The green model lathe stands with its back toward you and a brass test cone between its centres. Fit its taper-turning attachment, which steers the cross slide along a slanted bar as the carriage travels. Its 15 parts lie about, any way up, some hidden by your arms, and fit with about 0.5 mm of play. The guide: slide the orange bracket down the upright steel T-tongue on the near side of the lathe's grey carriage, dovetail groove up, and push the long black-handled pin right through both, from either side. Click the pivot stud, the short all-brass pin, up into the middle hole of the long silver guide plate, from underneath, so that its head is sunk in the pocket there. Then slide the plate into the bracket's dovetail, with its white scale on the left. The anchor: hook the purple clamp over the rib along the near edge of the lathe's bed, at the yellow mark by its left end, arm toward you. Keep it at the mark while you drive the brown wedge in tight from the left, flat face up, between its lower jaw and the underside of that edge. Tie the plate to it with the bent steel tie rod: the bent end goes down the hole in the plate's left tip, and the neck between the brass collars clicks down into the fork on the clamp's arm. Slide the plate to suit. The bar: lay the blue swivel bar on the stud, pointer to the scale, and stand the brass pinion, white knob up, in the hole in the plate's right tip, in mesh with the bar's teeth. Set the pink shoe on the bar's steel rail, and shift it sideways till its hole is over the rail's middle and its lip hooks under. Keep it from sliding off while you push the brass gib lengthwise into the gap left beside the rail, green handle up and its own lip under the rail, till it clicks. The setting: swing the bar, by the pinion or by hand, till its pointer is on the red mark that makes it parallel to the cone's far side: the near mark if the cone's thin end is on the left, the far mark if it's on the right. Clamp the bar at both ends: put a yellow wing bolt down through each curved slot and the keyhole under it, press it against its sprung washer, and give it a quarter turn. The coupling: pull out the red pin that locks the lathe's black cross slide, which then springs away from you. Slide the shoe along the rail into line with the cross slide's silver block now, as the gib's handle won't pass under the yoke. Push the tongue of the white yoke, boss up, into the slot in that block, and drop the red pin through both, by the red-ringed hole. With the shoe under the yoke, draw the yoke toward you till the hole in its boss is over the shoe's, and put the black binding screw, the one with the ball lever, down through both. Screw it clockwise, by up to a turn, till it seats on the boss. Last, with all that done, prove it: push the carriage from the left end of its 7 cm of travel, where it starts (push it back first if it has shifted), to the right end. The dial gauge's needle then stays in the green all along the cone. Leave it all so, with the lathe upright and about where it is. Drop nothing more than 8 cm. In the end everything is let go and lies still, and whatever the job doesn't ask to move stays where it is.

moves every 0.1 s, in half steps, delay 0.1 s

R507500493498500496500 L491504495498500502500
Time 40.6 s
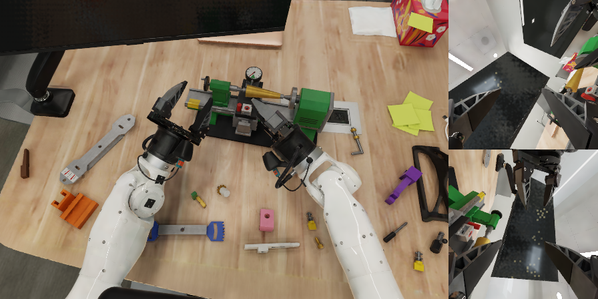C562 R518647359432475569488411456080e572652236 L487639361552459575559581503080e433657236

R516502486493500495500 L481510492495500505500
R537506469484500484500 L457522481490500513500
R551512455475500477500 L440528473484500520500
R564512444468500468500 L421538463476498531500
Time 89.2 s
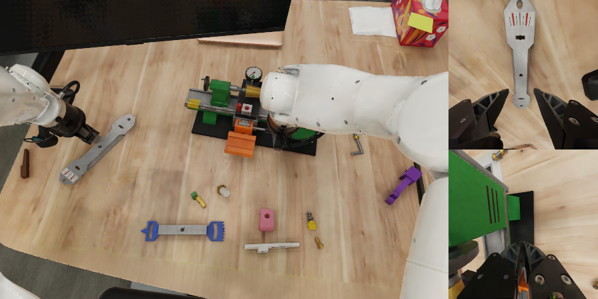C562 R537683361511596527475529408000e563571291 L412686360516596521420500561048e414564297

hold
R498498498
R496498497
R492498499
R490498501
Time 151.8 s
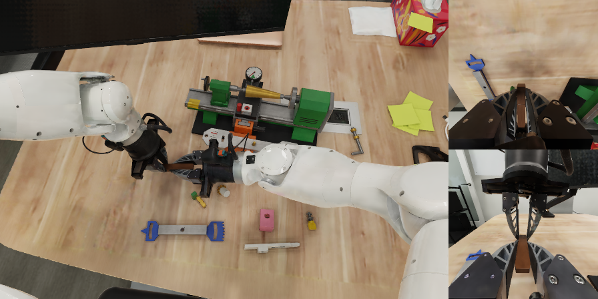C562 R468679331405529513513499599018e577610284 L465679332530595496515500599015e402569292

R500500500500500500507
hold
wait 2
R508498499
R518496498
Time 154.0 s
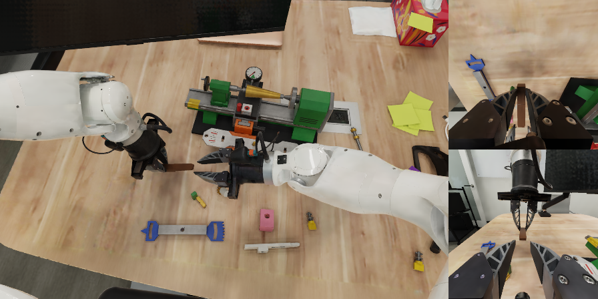C562 R484674329405528513513499599027e590606276 L465679332530595496515500599015e402569292

R512500499500504500500 L497502510
R524502499498506500500 L492502519502502502500
R552508500498516498500 L483506544505502505500
R574510499498524498500 L478508563505500507500
R602512496496536499500 L471510588507500511500
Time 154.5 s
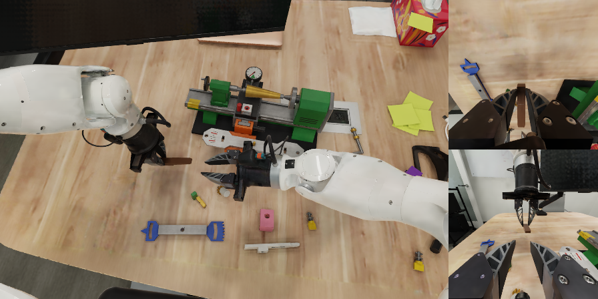C562 R490675328406529520521500598027e594605272 L463679338528596498516498599015e405569294

R619512498496546499500 L464514603510502515500
R626516493494552499500e566496397 L461514612514502516500
R626516493492556499500e556498394 L461514610514502516500e546536533
R622520491490558497504 L461514610512502517500e550544532
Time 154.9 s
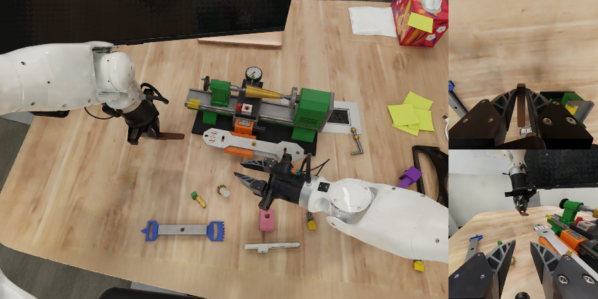C562 R512676329418530548551502586027e606603256 L456681359518598505518491598015e414573300

R618520490492558497500 L463516609512502517500
R611516488494558499500 L465514605512502515500
R607516487492560499500 L464514599510500513500
R601516488492560499500 L475516578507500509500
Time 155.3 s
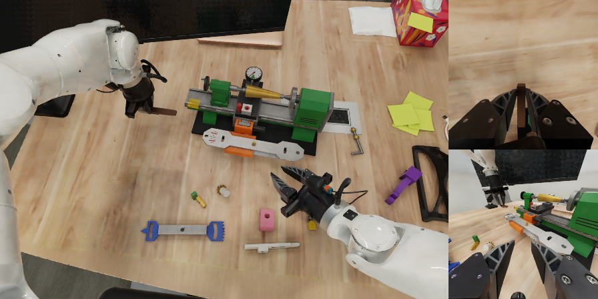C562 R536679328445534576582504557031e612601241 L449683381508599513521485597015e426583306

R599516488492558499500 L486520554505500507500
R597518486492556499500 L499520526
R597516488492558499500 L507518507
R595514488492558499500 L506510497
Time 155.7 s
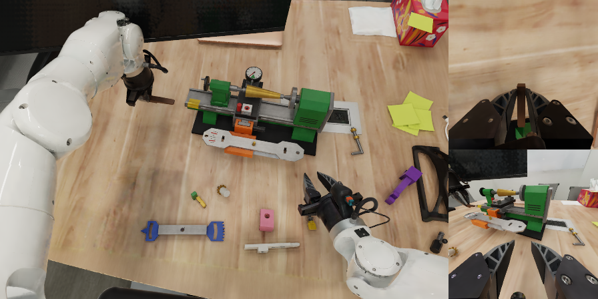C562 R557682327483538591598505517031e613601236 L447686391504599516522483596015e437595308

R594514491494556499500e497516494 L502504498
R594514493494554499500e496520500
R597524484490556499500
R603520487492554499500
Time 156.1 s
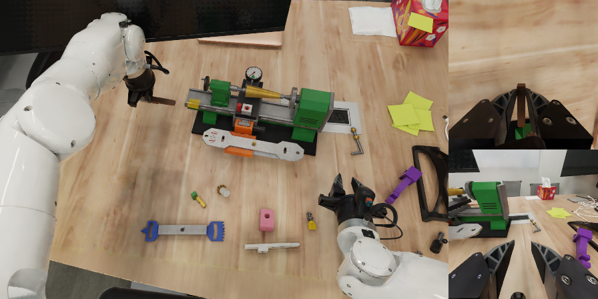C562 R579684325522542588597503474031e613603235 L448687391504599516522483596015e438596308

R604514495496552500500
R606516495496546499500
R600514498496540499500
R587510499498532498500
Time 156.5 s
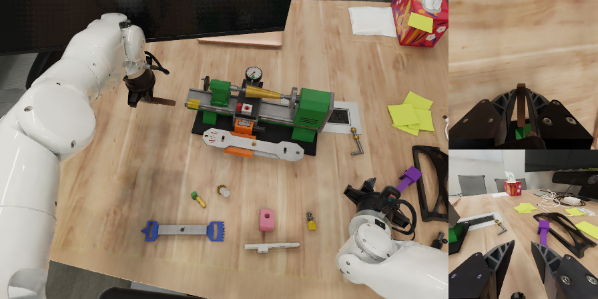C562 R601687323552546572581501441031e612605238 L448687391504599516522483596015e438596308

R571504503500524498500
R546504500500514498500
R529500503500508500500e499506494
R512500503
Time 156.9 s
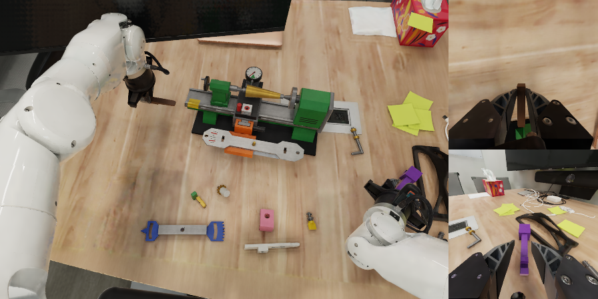C562 R614688323562546563571500430031e612605239 L448687391504599516522483596015e438596308

R505506493
R501506494
hold
hold
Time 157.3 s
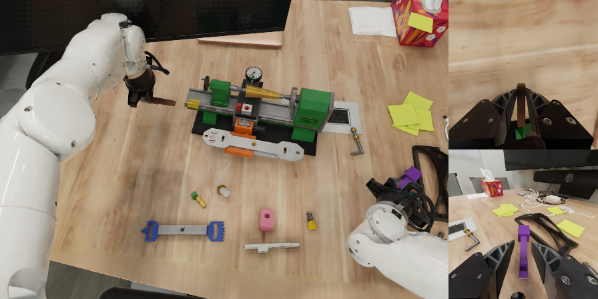C562 R615688323563546563571500429031e612606238 L448687391504599516522483596015e438596308

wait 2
R506510501
R509518505
R509528511
R510534513
R507526509
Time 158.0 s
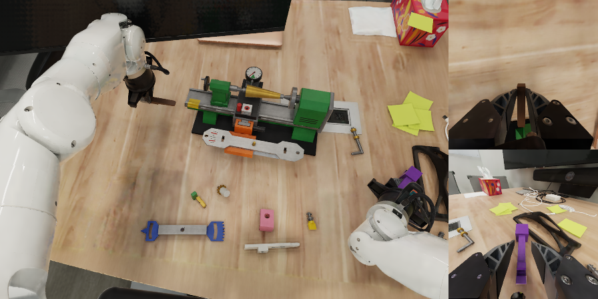C562 R618692324563546562570500429031e611607239 L448687391504599516522483596015e438596308

R503522508
R503522510
R503520510
R501514506
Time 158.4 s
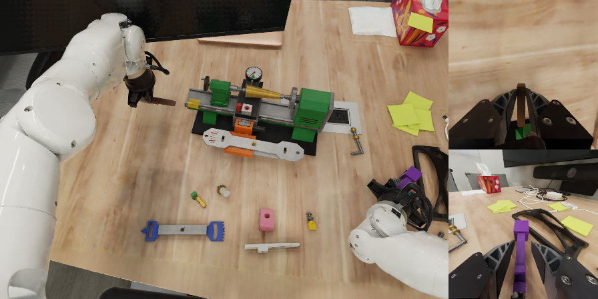C562 R620697326563546562570499429031e610609241 L448687391504599516522483596015e438596308

R499512506
R501514508
R501514508
R499508506
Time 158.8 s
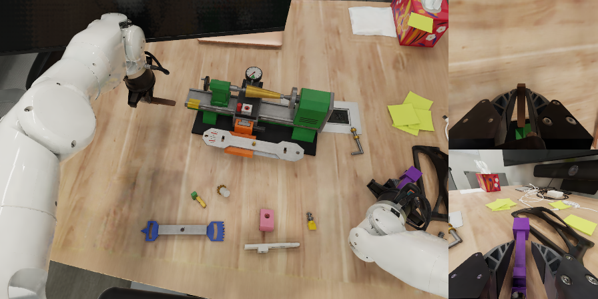C562 R621699327563546562570499429031e609611242 L448687391504599516522483596015e438596308

R497506504
R499506506
R499504504500498500470
R496502502500498500470
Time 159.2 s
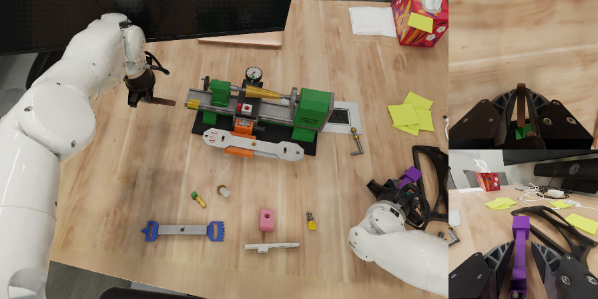C562 R621701327563546562570499429024e608612243 L448687391504599516522483596015e438596308

R496502502500500500484
R496502502500500500485
R496502502500500500485
R496500500500498500485
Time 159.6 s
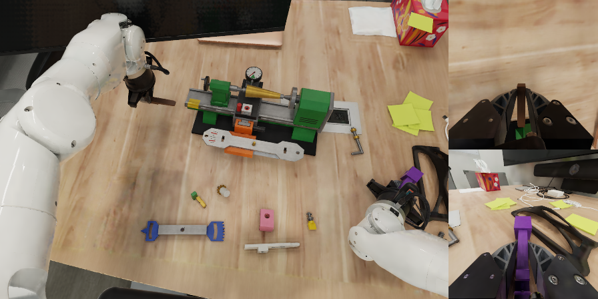C562 R622701328563546562570499429016e608612243 L448687391504599516522483596015e438596308

R496500500
hold
hold
hold
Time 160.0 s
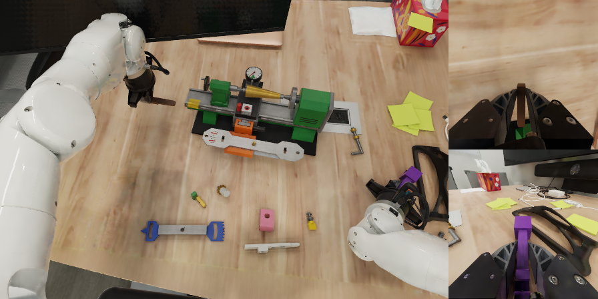C562 R621701328563546563571499429016e608612243 L448687391504599516522483596015e438596308

R500490500
R500478500
R494448503
R491422507502500500490
R458408519502494502490
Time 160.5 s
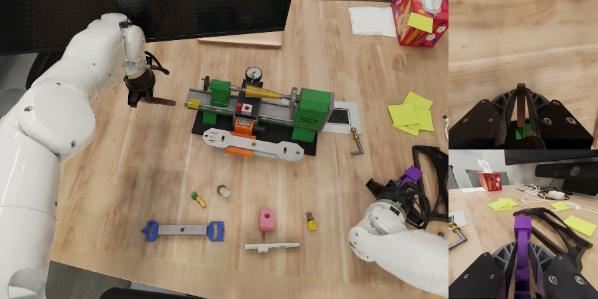C562 R619696327562547562572498430016e610609241 L448687391504599516522483596015e438596308

R431408527500490502490
R403416534500484502490
R397424535500482502490
R390436536499480504490
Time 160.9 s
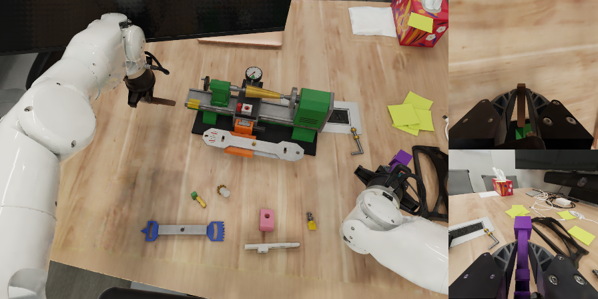C562 R603680331556550566577497436016e611604241 L448687391504599516522483596015e438596308

R382442539499478506490e489514526
R380450537499478506490e484522534
R376464527497480504490
R373470530497480504490
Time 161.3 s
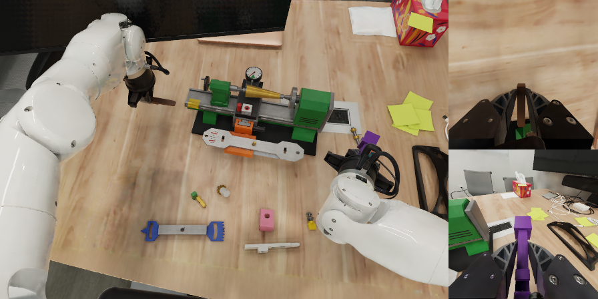C562 R581670337545553572586497448016e609606246 L448687391504599516522483596015e438596308

R370466538499478506490
R367470536499478506490
R367472536499478504490
R367478536499480504490
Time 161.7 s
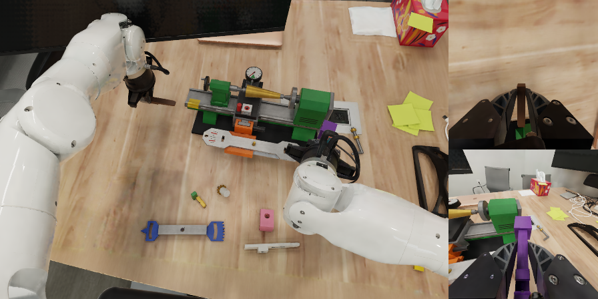C562 R556666342533557575592498461016e602611258 L448687391504599516522483596015e438596308

R367482536499480504490e433536565
R365488537499482504490e425538562
R365500531497484506490
R362506529499486504490
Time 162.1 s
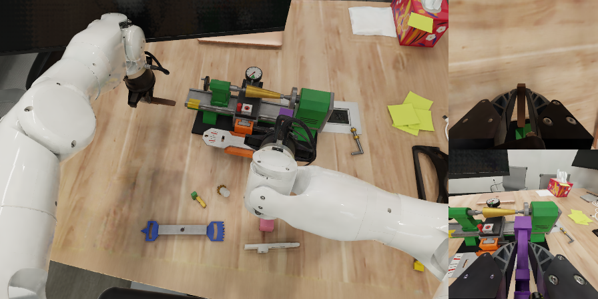C562 R531664349522560577596499473016e589616271 L448687391504599516522483596015e438596308

R365504531500490504490
R363512531500494502490
R363516531
R362524529
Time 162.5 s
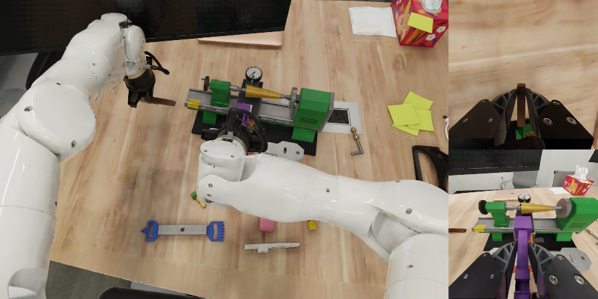C562 R506668355518561577598499478016e569621282 L448687391504599516522483596015e438596308

R364532525
R376544521e375528501
R383550518e378526489
R419554516
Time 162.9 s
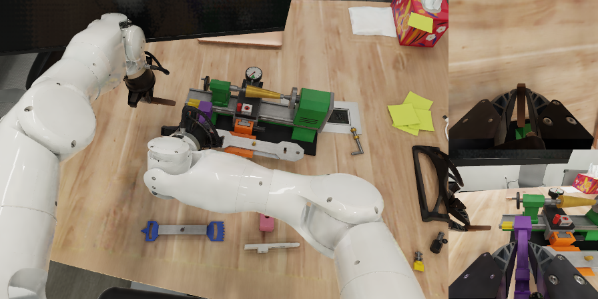C562 R483675361517560578598500479016e546625285 L448687391504599516522483596015e438596308

R448548518
R480532521
R494520515
R499506510
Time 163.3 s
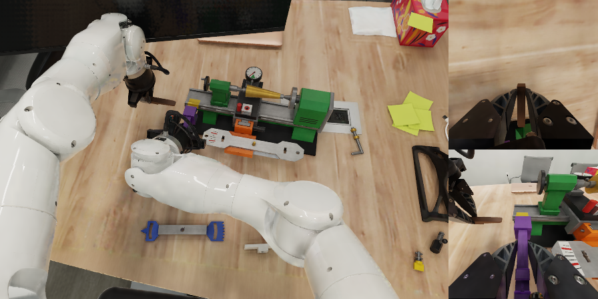C562 R474684365516561578598500479016e533627283 L448687391504599516522483596015e438596308

R502500504
hold
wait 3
R503498508
R503500512
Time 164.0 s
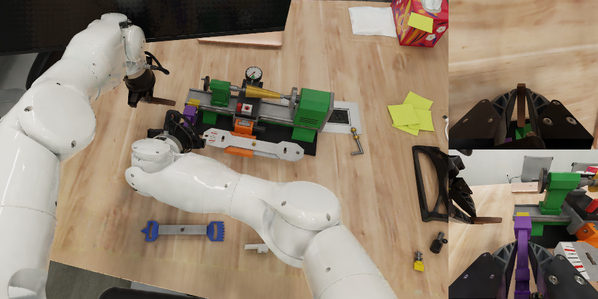C562 R474685366516561578598500479016e532627283 L448687391504599516522483596015e438596308

R502500516
R500498516
R499496512
R499496510
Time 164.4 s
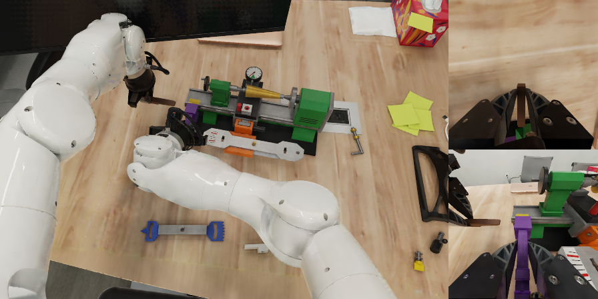C562 R475685368517561578598500479016e531627283 L448687391504599516522483596015e438596308

R499496508
R499496508
R499498508
R499496508
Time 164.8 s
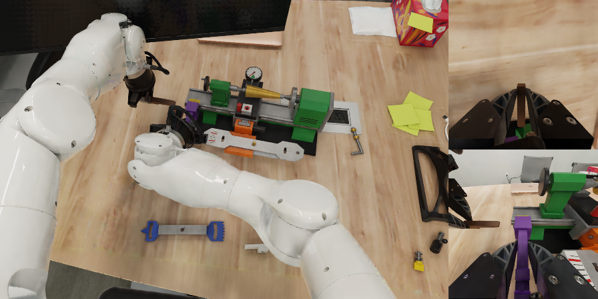C562 R475685369517561578598500479016e531626283 L448687391504599516522483596015e438596308

R501496512
R500500500
R500500500
hold
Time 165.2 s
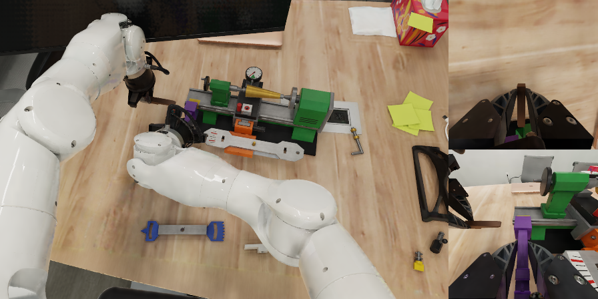C562 R475685370516561578598500479016e530626283 L448687391504599516522483596015e438596308

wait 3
R502500500
R502498500500500498490
hold
R502498502
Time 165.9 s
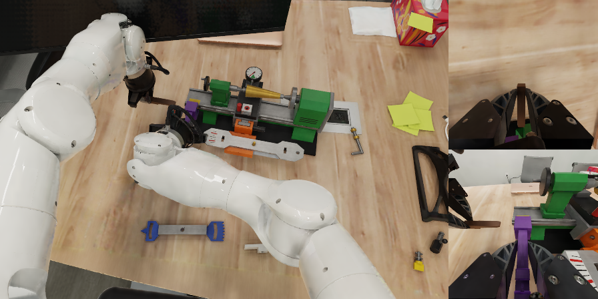C562 R475685369517561578598500479016e530626283 L448687391504599516522483596015e438596308

R500496504
R501496506
R503498510
R500500500
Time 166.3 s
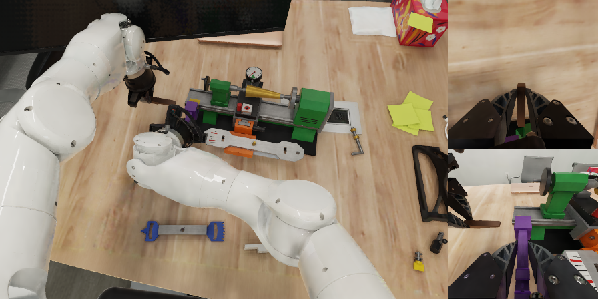C562 R475685369517561578598499479016e530626283 L448687391504599516522483596015e438596308

R500500500
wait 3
R500500500
R500498500
R500496498
R500496498
